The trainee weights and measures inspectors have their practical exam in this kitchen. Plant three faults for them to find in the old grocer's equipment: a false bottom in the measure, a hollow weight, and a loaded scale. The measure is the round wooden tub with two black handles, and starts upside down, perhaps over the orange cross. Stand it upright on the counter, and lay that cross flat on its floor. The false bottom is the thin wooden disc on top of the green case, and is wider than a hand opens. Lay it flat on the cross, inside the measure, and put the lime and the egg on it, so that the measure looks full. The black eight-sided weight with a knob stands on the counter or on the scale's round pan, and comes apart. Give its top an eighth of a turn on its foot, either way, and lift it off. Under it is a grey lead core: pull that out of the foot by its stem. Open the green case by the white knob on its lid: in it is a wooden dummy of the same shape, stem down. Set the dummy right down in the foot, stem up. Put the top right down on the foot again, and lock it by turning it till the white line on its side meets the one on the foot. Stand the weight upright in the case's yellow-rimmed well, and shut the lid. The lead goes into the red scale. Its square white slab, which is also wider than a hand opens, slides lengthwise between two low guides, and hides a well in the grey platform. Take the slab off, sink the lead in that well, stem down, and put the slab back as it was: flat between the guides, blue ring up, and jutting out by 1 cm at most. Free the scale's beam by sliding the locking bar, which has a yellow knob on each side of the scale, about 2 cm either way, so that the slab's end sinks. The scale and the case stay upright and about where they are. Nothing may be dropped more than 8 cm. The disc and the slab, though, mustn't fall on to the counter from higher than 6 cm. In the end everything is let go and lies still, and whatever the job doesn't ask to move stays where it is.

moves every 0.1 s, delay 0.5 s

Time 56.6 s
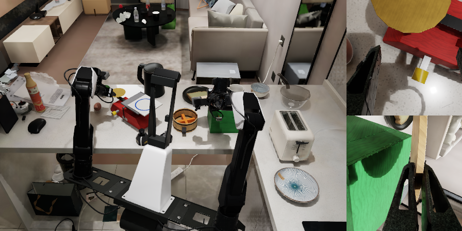C539 R535697522487550585488414549005 L406715556525568569595497469065

R479516507 L480520507499492500500
R484514507498499500495 L484517506498493500500
R486512507498499501495 L484515508499493500500
R486511507 L485514508499494501500
R488512505499499501495 L487513506499495501500
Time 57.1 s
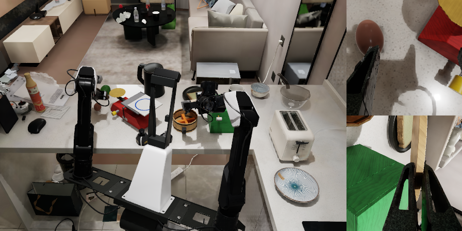C539 R523705524483554583485416551005 L394724560510568572599499487065

R490509505 L490509506500496500500
R492505505500499501495 L492507506500497500500
R495501504 L495505503
R496501503 L496504503500498500505
R496502503 L495504504500497500505
